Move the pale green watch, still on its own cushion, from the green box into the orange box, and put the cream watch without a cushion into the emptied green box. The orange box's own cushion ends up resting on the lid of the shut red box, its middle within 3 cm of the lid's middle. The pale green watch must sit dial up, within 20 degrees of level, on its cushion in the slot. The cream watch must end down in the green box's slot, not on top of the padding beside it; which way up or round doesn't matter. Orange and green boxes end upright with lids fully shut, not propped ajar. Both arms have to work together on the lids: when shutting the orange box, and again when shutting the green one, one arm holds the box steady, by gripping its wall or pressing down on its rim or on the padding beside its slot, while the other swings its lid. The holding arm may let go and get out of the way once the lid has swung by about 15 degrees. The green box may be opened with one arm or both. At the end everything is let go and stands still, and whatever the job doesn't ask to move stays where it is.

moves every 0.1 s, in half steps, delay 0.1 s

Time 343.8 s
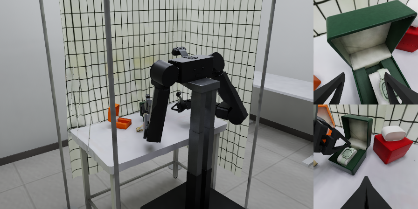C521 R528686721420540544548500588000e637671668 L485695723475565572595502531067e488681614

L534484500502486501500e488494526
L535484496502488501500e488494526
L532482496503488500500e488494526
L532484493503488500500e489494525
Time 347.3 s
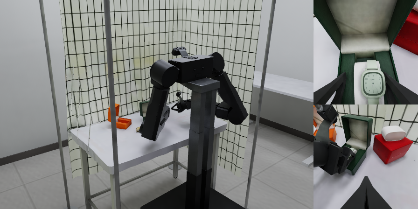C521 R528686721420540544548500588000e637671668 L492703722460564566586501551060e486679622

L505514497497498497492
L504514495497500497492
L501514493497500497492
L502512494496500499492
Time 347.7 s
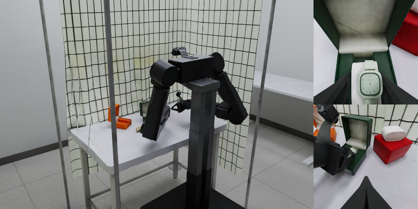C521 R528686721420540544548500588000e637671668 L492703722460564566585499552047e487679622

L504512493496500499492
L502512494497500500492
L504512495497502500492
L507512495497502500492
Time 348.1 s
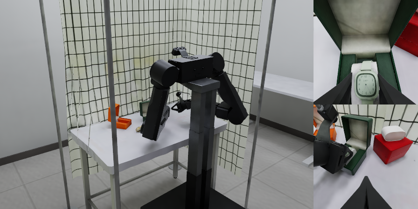C521 R528686721420540544548500588000e637671668 L491703722460564566585500553036e487679622

L505512494496502499492
L507510495496502499492
L507510495497502500495
L507510495497502500495
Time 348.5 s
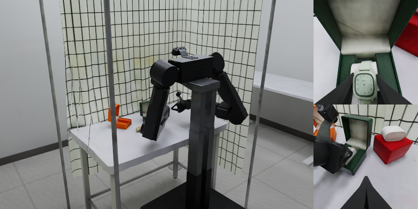C521 R528686721420540544548500588000e637671668 L491703722460564565585500553034e486679622

L504500495497502500506
L501488496499502502500
L503466497
L502442501
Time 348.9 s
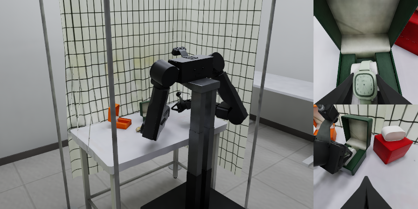C521 R528686721420540544548500588000e637671668 L492703721461567563585501552034e486679623

L492424503507498504500
L480410504512492505500
L466426494513480503500
L455446485513470503500
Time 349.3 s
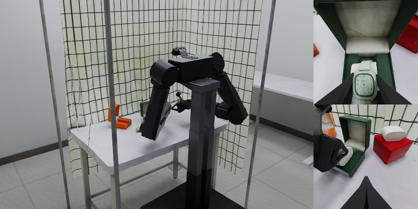C521 R528686721420540544548500588000e637671668 L491696717456568558581502559034e486679624

L453464478510466501500
L451470474510462501500
L445476484509468502500
L434482493507474501500
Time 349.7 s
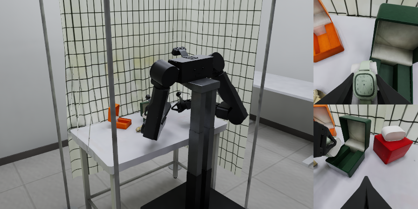C521 R528686721420540544548500588000e637671668 L481694711442567547565502576034e487680623

L435476496507480504500
L429472502509482505500
L417470504509482505500
L404470501508480507500
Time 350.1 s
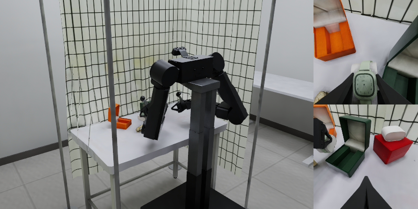C521 R528686721420540544548500588000e637671668 L471695709439568539554501584034e486679623

L423470500506486508500
L426472499506486508500
L419472499508484507500e479490506
L402468497506480508500e472488508
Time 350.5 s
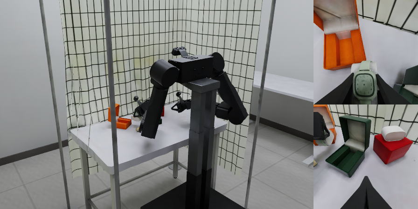C521 R528686721420540544548500588000e637671668 L459695708434568533546501589034e483678624

L426470499506486508500
L432472502506488508500
L432476499505488507500
L425472498505486510500
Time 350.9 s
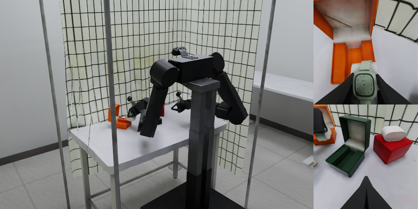C521 R528686721420540544548500588000e637671668 L447696707432568527537501593034e480677625

L433470500506488508500
L455470500506492508500
L463476503506494508500
L466484502506496508500
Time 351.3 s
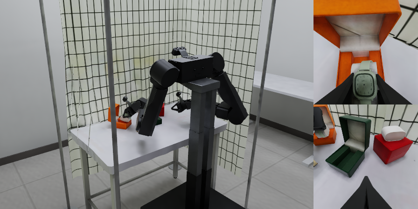C521 R528686721420540544548500588000e637671668 L442696706430567524534501594033e478676626

L466486502505496507500
L473482503505496507500
L477488502503496505500
L480492501505496504500
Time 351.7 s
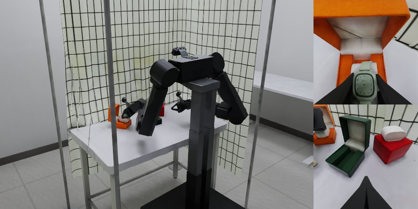C521 R528686721420540544548500588000e637671668 L440697706429566524533501594033e478676626

L483496501
L485500502
L490500502
L495500503
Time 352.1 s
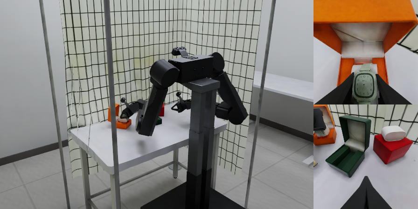C521 R528686721420540544548500588000e637671668 L438697706427564524532500595033e478676626

L497498503
hold
L499498504
L499496504
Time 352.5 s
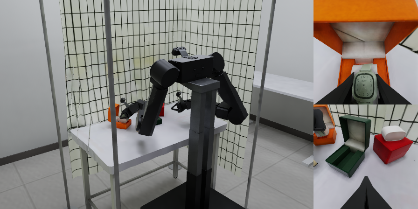C521 R528686721420540544548500588000e637671668 L438698706427564524531500595033e478676626

L500494503
L500494503
L500494503
L500494503
L500494503
L500494503
L500494503
L500496503
L500500500
L500506497
L498508496
L500508494
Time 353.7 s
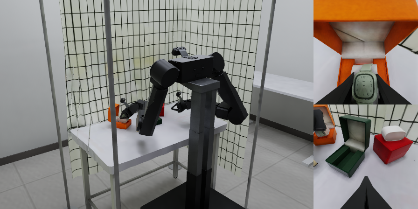C521 R528686721420540544548500588000e637671668 L437698706427563524531500595033e479676626

L500508494
L500508494
L500508494
L500506494
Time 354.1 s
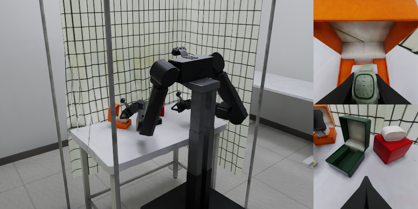C521 R528686721420540544548500588000e637671668 L437698706427563525531499595033e479676625

L500506494
L500506494
L500506494
L500506494
L500506494
L500506497
L501506498
L500506497
L500504497
L500504497
L500504497
L500504497
L501504498
L501504498
L500512497
L500520497
L500526494
L500530494
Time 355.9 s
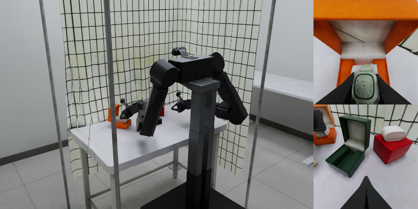C521 R528686721420540544548500588000e637671668 L437698706426562526532498595033e480677625

L502532494493500496500
L502538494493500496500
L502542494493500496500
L505544491491500495500
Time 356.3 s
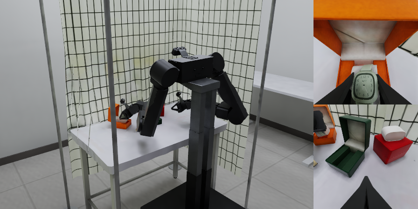C521 R528686721420540544548500588000e637671668 L436699707425560527532497595033e480677624

L508544491490500494500
L509542492490500494500
L509542492490500494500
L509542492490500494500
L511542491491500492500
L511542491491500492500
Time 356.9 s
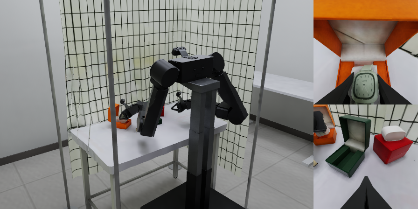C521 R528686721420540544548500588000e637671668 L436699707425560527532496595034e481677624

L511542491490500494500
L511542491490500494500
L511542491488500492500
L511542491488500492500
L509540489490500494500
L509540489490498494500
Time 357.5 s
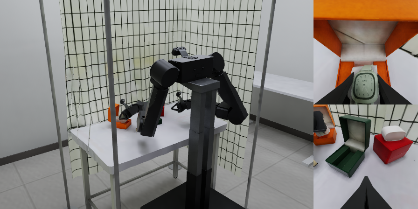C521 R528686721420540544548500588000e637671668 L436699707425560527532496595034e481677624

L509540489490498494500
L500500500500500500500
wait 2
L503504500
L503496500490500502500
L504488498482500506500
L502488504472502510500
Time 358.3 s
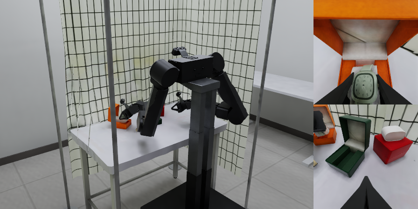C521 R528686721420540544548500588000e637671668 L437699706425562523530502595034e480676626

L495488503466504515500
L489496506480502511500
L486504504495500506500
L483492504501500508500
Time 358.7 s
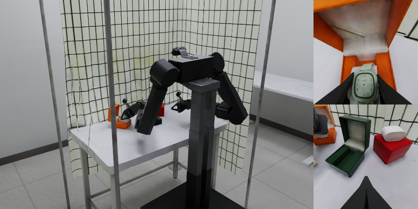C521 R528686721420540544548500588000e637671668 L438701705423563514531518593034e477674629

L489486506502500507500
L491484508
L491484508
L491482508
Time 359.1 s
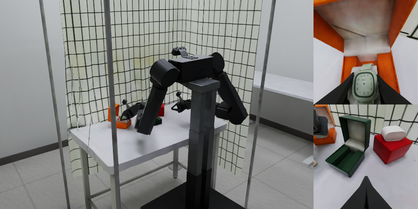C521 R528686721420540544548500588000e637671668 L438701705423562513531519593033e476674629

L491482508
L492482509
L495486506
L495488506
L495490503
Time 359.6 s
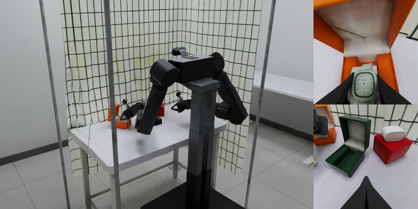C521 R528686721420540544548500588000e637671668 L438700706422561514531519593033e476674629

L496494502
L497496500
hold
hold
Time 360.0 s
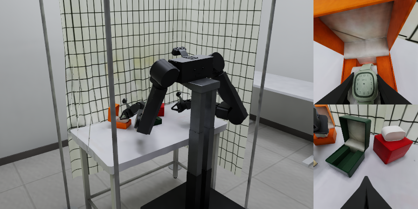C521 R528686721420540544548500588000e637671668 L437700706422561514531518593033e476674629

hold
L497504500
L497510500
L498518499
L498522499
L501526498
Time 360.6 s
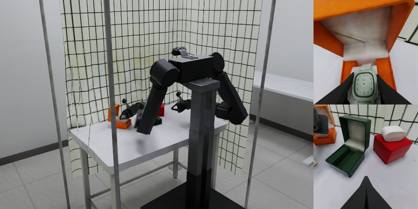C521 R528686721420540544548500588000e637671668 L436700706421559515531518593033e476674629

L504526498
L505520497
L508516499
L510514501
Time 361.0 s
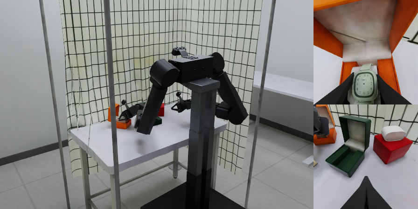C521 R528686721420540544548500588000e637671668 L435702706420558515531519593033e476674629

L510514501
L510514501
L510514501
L511510502
L510508501
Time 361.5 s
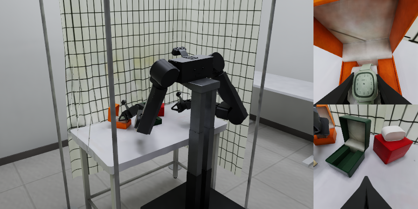C521 R528686721420540544548500588000e637671668 L435703706421559514531519593033e476674629

L507506501
L504504498
hold
hold
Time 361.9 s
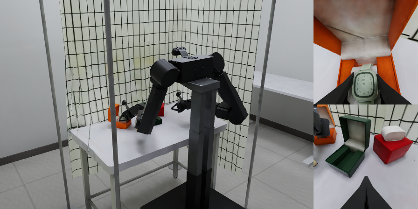C521 R528686721420540544548500588000e637671668 L436703706421560514531519593033e477674630

L502500501500500500523
L502500501500500500523
L503502500498502499514
L504502501
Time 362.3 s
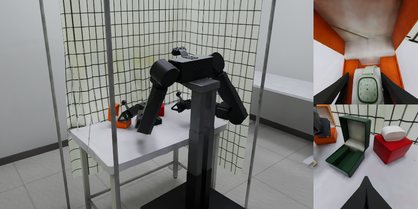C521 R528686721420540544548500588000e637671668 L435703706421560514530518594053e477674630

hold
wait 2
L497490503502502501500
L495478503502502504500
L495462503
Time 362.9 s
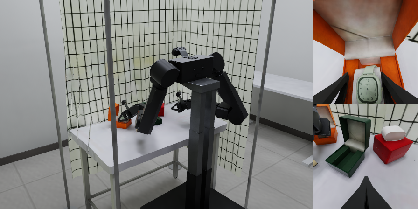C521 R528686721420540544548500588000e637671668 L436703706422561514531518593054e477674630

L493446502500502503500
L489444501503500503495
L480446499503500505495
L483466496503500505492
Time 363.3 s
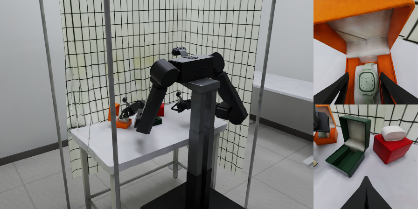C521 R528686721420540544548500588000e637671668 L438697706424563513531518593050e475673630

L484478497503500505492e494498495
L484484497500500506492
L485486495502498504492
L487488497502498504492
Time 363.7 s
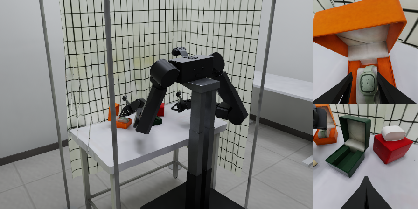C521 R528686721420540544548500588000e637671668 L438695707423562514532519593038e475673630

L487488497502498504492
L490490496502498504492
L490494496502500501492
L493496496500500500492
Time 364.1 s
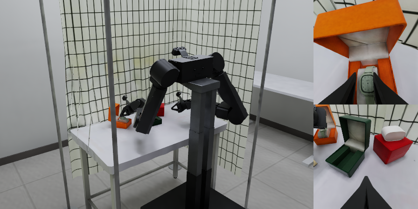C521 R528686721420540544548500588000e637671668 L437694707422561515532518593025e475673630

L493498496499498502492
L497498500500500503492
L499500502500500500492
L500500500500500500493
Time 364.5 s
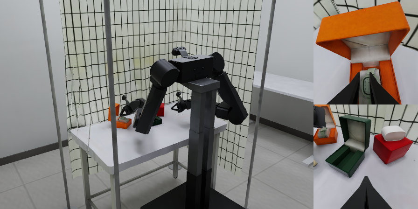C521 R528686721420540544548500588000e637671668 L437694706422560515532518593013e474673629

L500500500500500500495
L500500500500500500495
L499500502500500500495
hold
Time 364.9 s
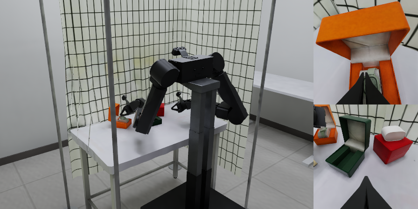C521 R528686721420540544548500588000e637671668 L437694706422560515532518593000e474673629

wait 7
Le500500497
L500502500500504497500e504504493
L500500500500510494500e507508482
L498498496501514493500e511512472
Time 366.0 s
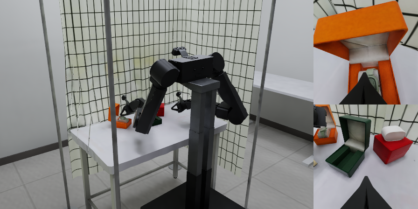C521 R528686721420540544548500588000e637671668 L436693707423562517535519592000e475673628

L501498496501520490500e514516462
L499496489502522491500e518518455
L498486490507524492500e522518450
L499478489510528495500e525518447
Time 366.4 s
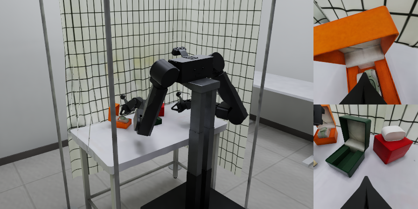C521 R528686721420540544548500588000e637671668 L436692708431566530552515584000e477676622

L501468487513528498500e526516446
L502460483516528500500e526514443
L503452481519530503500e527514444
L504444474518530507500e529512443
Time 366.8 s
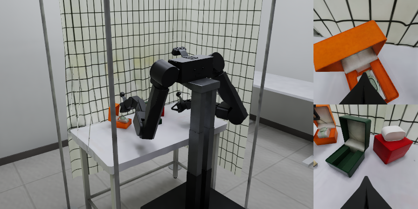C521 R528686721420540544548500588000e637671668 L436684707443562554572507569000e482679611

L506440471518528510500e527510447
L511438469518524513500e525506450
L513440469516522512500e524504454
L516446469514522512500e523504459
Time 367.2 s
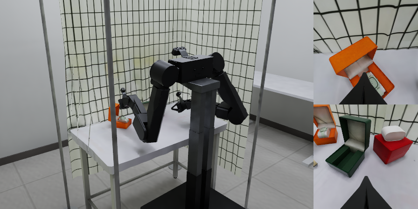C521 R528686721420540544548500588000e637671668 L439673704451550571584506554000e487680603

L512452471512516513500e519502466
L513466476508512509500e515502471
L512480484505508504500e509500481
L505490488e506500490
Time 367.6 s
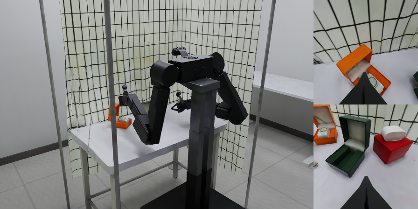C521 R528686721420540544548500588000e637671668 L440667701453544577587507549000e489681599

L504498493
L505502494
L507502495
L507502495
L507502495
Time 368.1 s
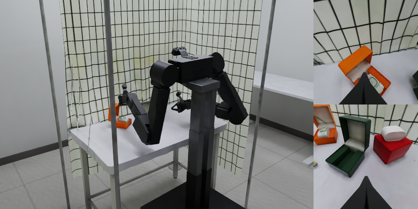C521 R528686721420540544548500588000e637671668 L440667700454544577587508548000e489681598

L504500495
hold
hold
hold
